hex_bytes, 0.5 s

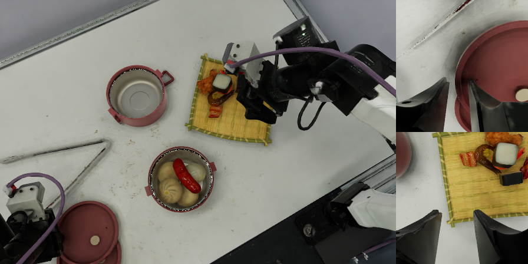R 121 604 230, -57 81 14, 32 6 95, 40. L -319 738 -43, -7 92 38, 98 0 20, 24. Camera 775, 1 96 27, 100 -1 0

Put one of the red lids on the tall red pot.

8067F780180980A8028B08067FC7F8800800800BB5
